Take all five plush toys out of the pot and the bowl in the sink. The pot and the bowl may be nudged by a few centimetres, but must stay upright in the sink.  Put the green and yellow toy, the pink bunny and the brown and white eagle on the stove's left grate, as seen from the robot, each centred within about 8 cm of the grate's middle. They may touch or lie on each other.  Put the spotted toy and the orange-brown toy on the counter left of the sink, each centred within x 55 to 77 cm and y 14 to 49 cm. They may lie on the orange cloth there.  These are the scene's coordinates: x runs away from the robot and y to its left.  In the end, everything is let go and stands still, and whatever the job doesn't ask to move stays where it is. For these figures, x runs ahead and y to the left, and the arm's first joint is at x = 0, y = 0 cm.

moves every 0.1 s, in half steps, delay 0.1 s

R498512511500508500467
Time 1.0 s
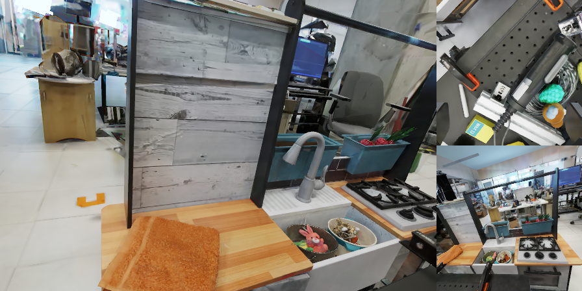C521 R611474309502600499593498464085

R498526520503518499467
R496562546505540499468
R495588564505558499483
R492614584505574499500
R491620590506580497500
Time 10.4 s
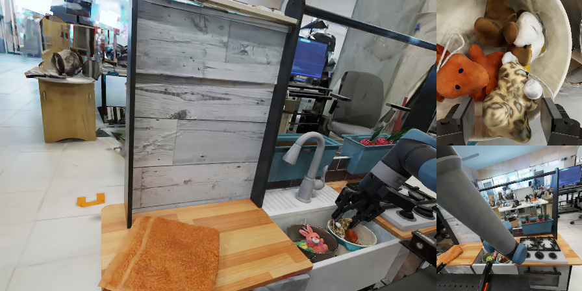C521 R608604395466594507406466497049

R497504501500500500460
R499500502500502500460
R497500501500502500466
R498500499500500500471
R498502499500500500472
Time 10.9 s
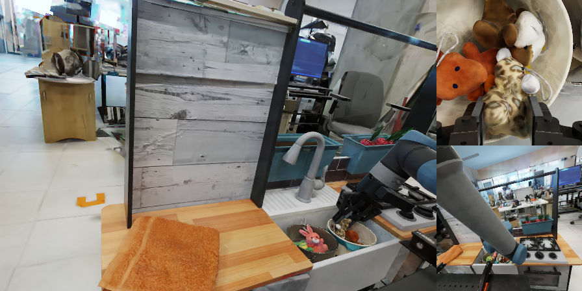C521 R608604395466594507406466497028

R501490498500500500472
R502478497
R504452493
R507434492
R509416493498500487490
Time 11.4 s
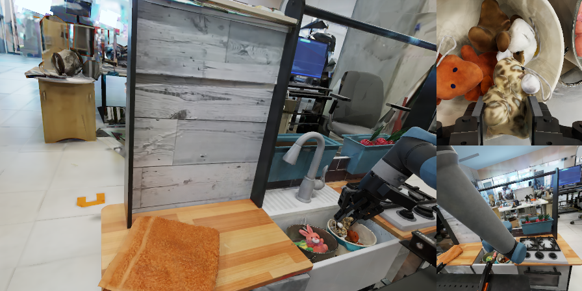C521 R608600394466594506406466497028

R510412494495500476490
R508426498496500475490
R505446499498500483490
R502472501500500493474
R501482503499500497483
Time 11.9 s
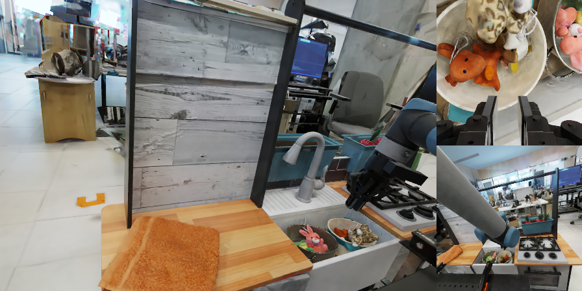C521 R610587392478598504402478498012

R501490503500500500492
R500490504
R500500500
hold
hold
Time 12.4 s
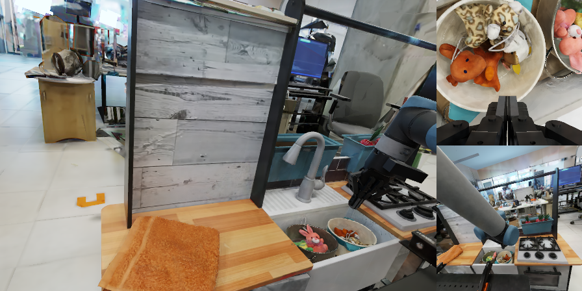C521 R610586392479598503402479498001

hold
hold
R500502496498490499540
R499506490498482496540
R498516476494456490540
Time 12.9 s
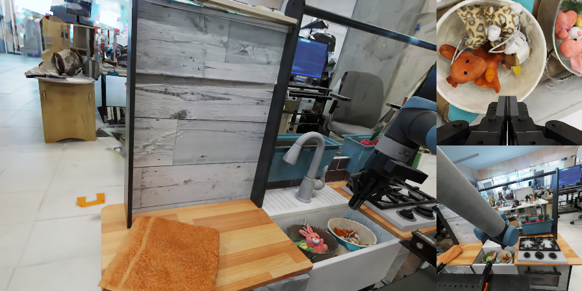C521 R610587392479598502402479495007

R498524464492436486540
R498534452490414482539
R498536448488408481527
R498536452490414482514
R498534460490424485500
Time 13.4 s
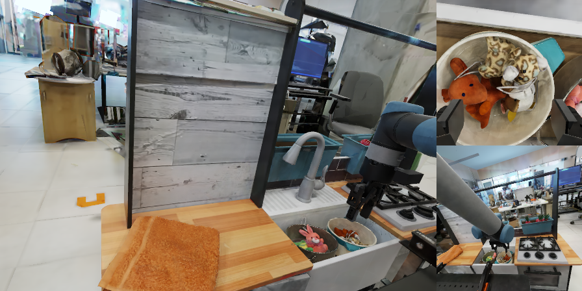C521 R610592383494599488417488446065

R498530471493452491500
R499528478494470494500
R499534486497490498500
R500542488
R501538494
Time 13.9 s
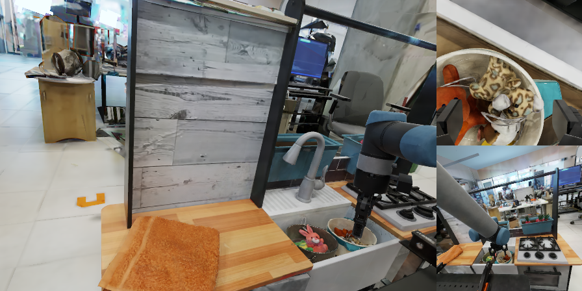C521 R610598378504599484436490424066

R504526498
R507514509
R511510513
R510508518
R512510514
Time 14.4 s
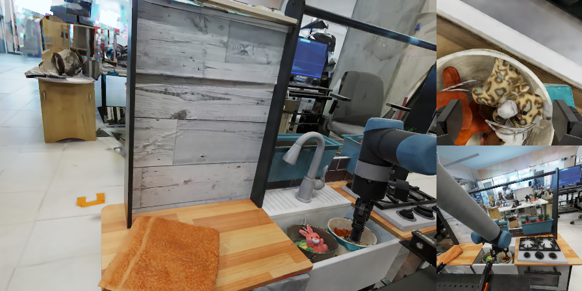C521 R611602379504599484436490424066

R509506512
R508504510
R503488502
R501474498
R499474495500514500500
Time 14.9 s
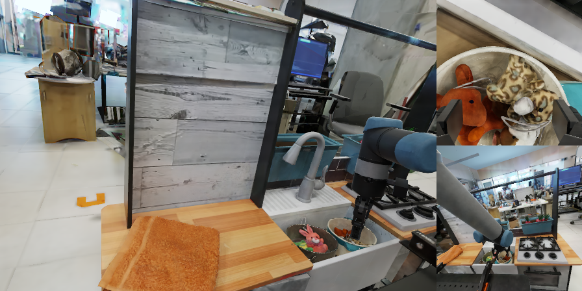C521 R612601381504599484436490424066

R499482497501528498500
R498486499504556498500
R499480502505572496500
R499478502505584496500
R499478502503582495500
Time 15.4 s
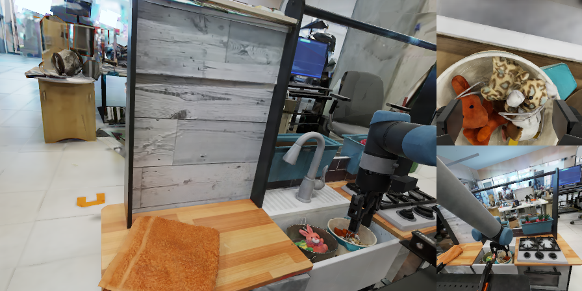C521 R611597381500599485414492450066

R501482503502562497500
R501486503504542498500
R502492501503518499500
R502494501503508499500
R501496503
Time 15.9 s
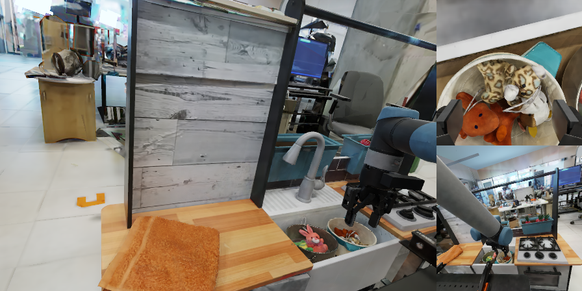C521 R611594381497599487401495485066

R501496503
R501496503
R501496503
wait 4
R500502500498492499500
R499504497498482499500
R498510492498458499500
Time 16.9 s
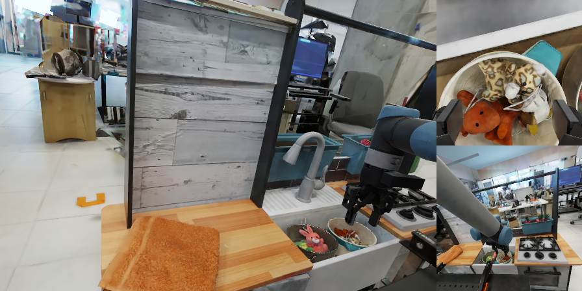C521 R611594381498599487402495483066

R496518486497440498500
R494524483494422499500
R492526482494418499500
R493524484494430499500
R495522488497446498500
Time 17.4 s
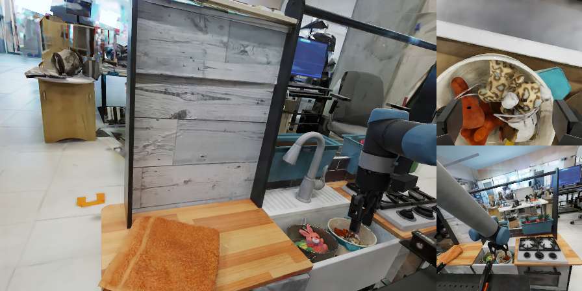C521 R611596379505599486421496438066

R497526489497472498500
R497530489498486499500
R499534490
R500532496
R504524500
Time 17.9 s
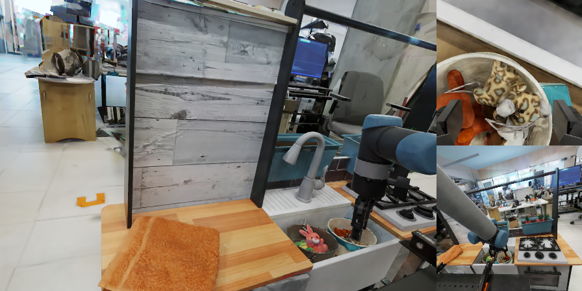C521 R610600378509599487433496426066

R508516507
R510512511
R510516511
R508518510
R509518508
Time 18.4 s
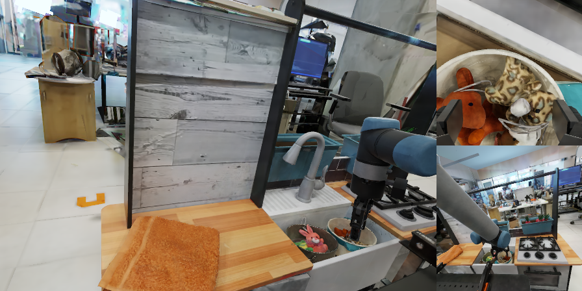C521 R612602381509599487433496425066

R505514503
R504512498
R501510494
R501510494
R501510494
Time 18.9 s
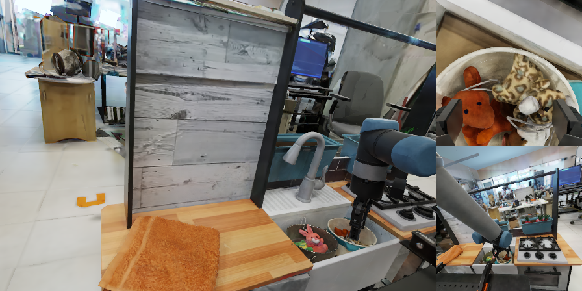C521 R613603383509599487433496425066

R500508496
R499504497
hold
hold
hold
R498496499500502500488
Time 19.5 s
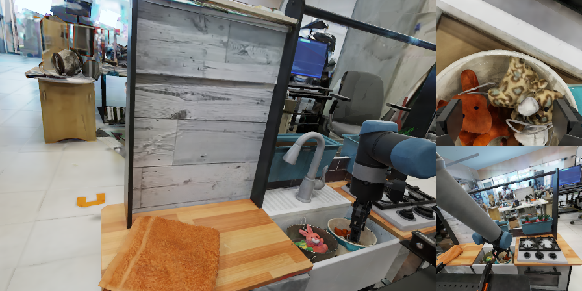C521 R613604382509599486434496425066

R497490498500502500488
R497488498498518496489
R497488498497532494500
R497488498494560487500
R495486497493574484500
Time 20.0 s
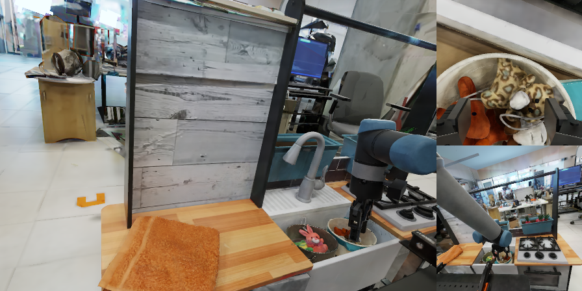C521 R612603381510598483424496435054

R493486496492582482500
R493490496494578483500
R493494496495558488500
R497494498496540491500
R497496498498518496500
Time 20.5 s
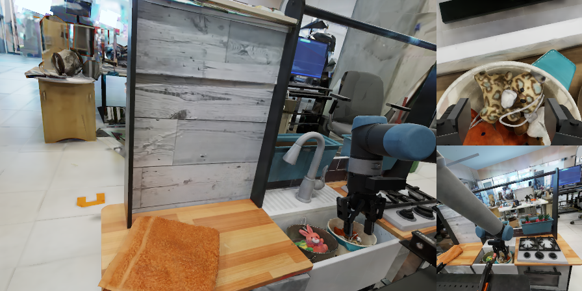C521 R611601380509596472402504483054

R500498500499508497500
hold
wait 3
R498506499504494505500
R499512497507488509500
R500516496508488510500
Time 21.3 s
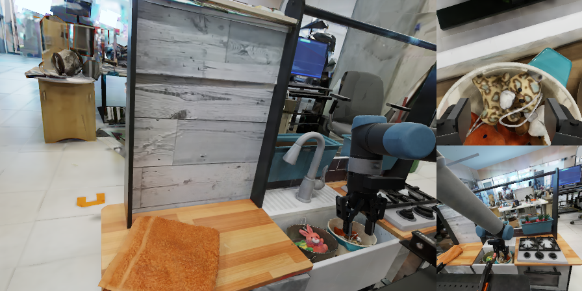C521 R611601380508596472401505486054

R502516497505490508500
R504526493502496504500
R503534490
R503534490
R502530492
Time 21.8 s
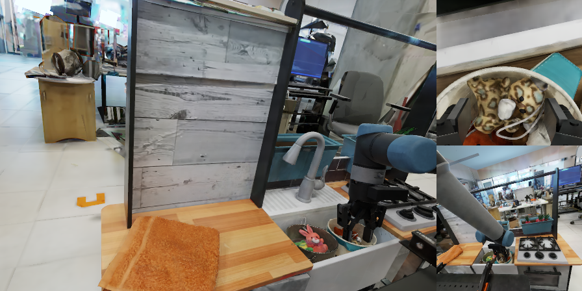C521 R612606379506597476402501481054

R504524493
R502524492
R500500500
R500500500
R501482498
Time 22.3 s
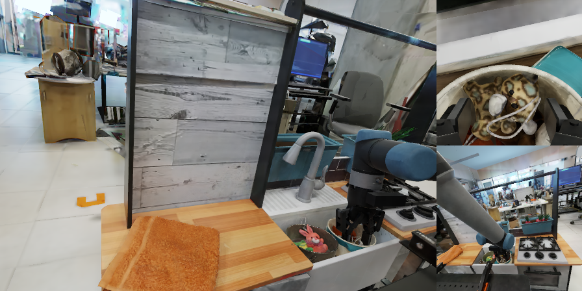C521 R612609379506597477402501482054

R499486497
R501488503
R501494503
R501494503
R499482506
R499470509
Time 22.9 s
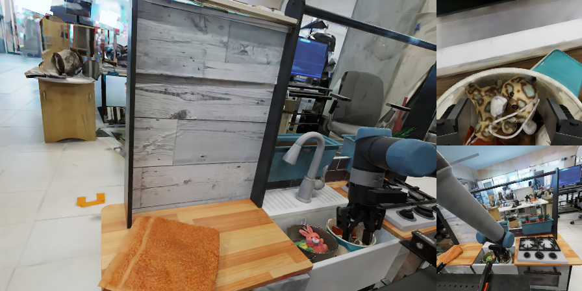C521 R612607379506597475402501481054

R496450514
R496438519
R494446518504496500500
R496464514504492500500
R496478511507472504500
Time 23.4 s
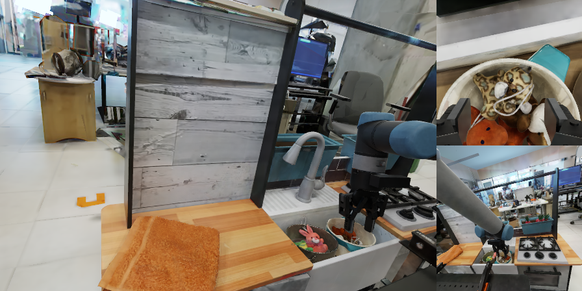C521 R611598381506597476402501480054

R495478513509454508500
R491474516513432513500
R489470519515422514500
R486468520517414515500
R486470520517412515500
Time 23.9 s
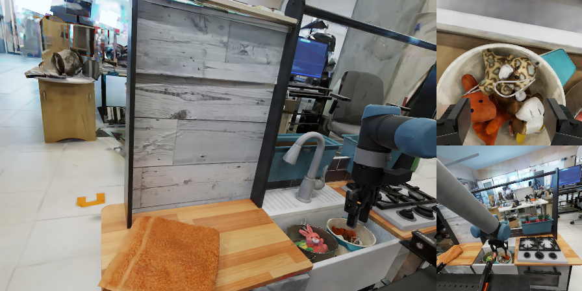C521 R610594383506599486419497441054

R487472518517418515500
R488474516516426512500
R492478514511450509500
R494484510507466504500
R499490506503486502500
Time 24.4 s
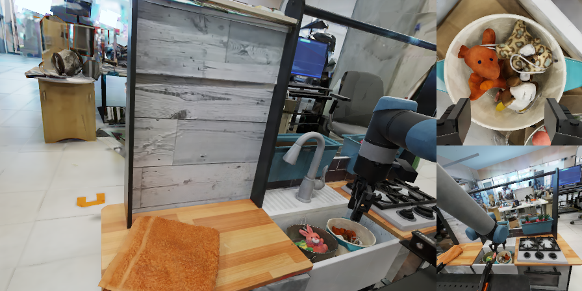C521 R607589386501600499462500407054

R500492504503492502500
R501494503
R500494504
R502494504
R502494504
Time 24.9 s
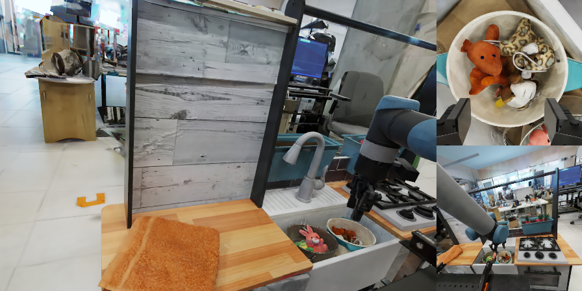C521 R607589386500600500467500406054

R501496503
hold
hold
hold
R500502500498510496485
R501504498497520494485
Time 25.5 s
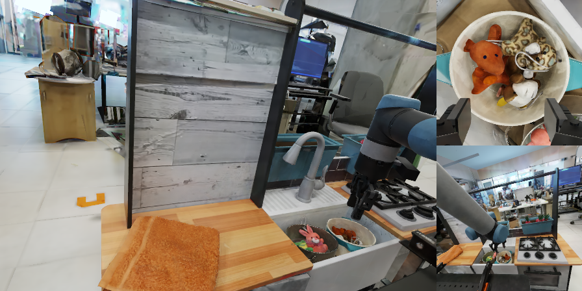C521 R607588387500600501467501406054

R502512492493546489486
R505522484490566485500
R505530480487586478500
R503532479484592476500
R503532479484596476500
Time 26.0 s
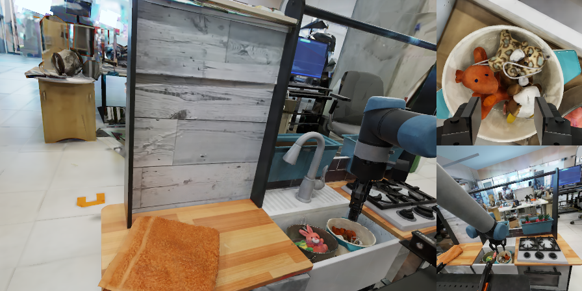C521 R608590385509599493430501429040

R503532479484596476500
R504532477485590477500
R503532479485584477500
R501526482489560484500
R501520487493542489500
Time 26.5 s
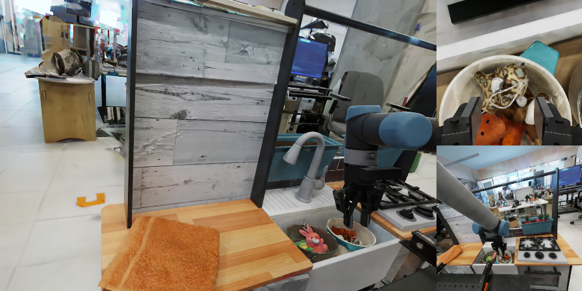C521 R609595381514595473401512489040

R501514491496518495500
R501512494497510498500
R502510497
R501510494
R501510494
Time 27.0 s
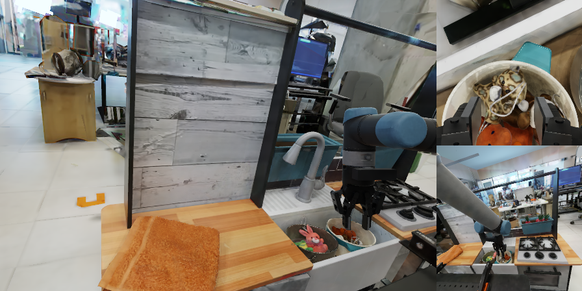C521 R609596381514594469401515502040

R501510494
R500508496
R501504498
hold
hold
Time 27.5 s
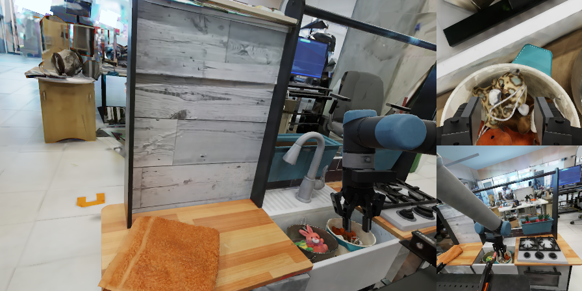C521 R609597380514594468401515502040

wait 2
R501508498496494502500
R504516498492488505500
R504524493492488505500
R505528491495492504500
R505536487
R507544483
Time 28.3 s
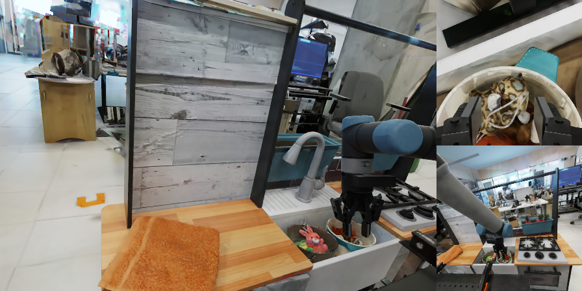C521 R610601379513593466401513496040

R506538485
R505530487
R503522490
R503522490
R501512494
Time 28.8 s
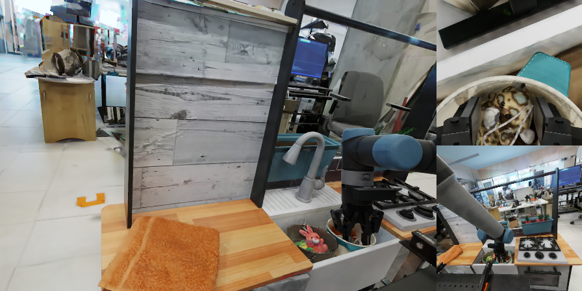C521 R611608376513593466401512496040

R501508494
R500502496500500500487
R500502496500500500487
R500502496498500499487
R500502496498498499491
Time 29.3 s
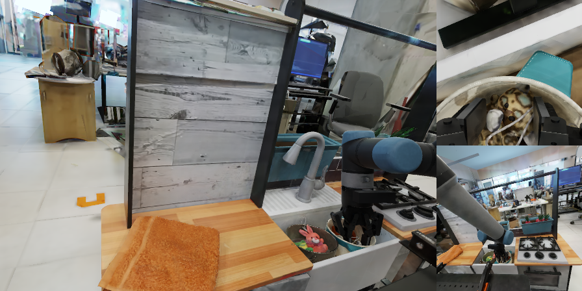C521 R611610376513593466401512496035

R500502496498498499492
R500502496500498500492
R500502496
R500502496
R500502496
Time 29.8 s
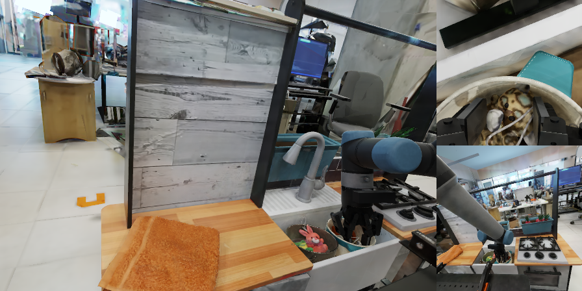C521 R611610376514593466401513496035

R500502496
R500502496
R500502496
R500502496
R500502496
R500502496
R500502496
R500502496
R499502495
R500502496
R500502496
R500500496
R499500495
R499502495
R499500497504502498490
R499500497509504493490
R498498496515504490490
R497496498515504490490
R498494499510502494494
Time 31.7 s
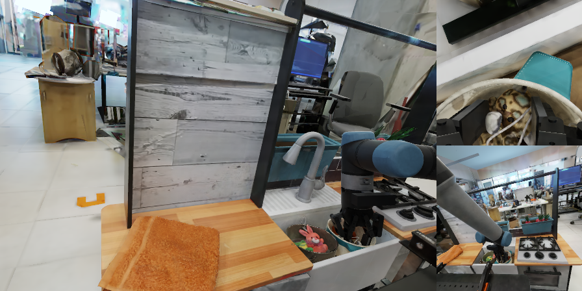C521 R611610376517594471401517499032

R498494499
R498494499
R498494499
R500494500
R500496500
